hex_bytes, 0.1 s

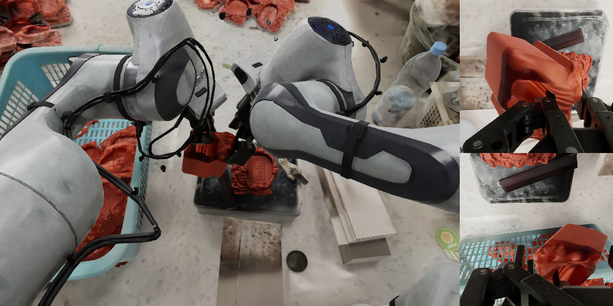R 1 633 367, -40 92 -1, -10 -5 -99, 88. L -45 643 395, 20 98 -4, 12 2 99, 25. Camera 954, 0 88 48, 100 0 0

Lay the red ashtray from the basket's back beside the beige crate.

7FF7FF821800800800012800800800800800800FFF
